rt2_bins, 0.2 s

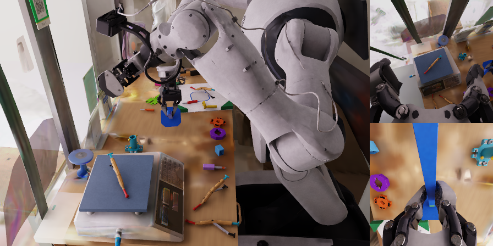R 375 -12 133, -7 37 -93, 99 11 -4, 15. L 455 348 478, 78 -20 -60, -25 -97 0, 120. Camera 245 1013 825, 6 -81 -58, -100 -7 0

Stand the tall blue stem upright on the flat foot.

0 135 129 130 155 133 130 255 128 128 128 128 128 128 0
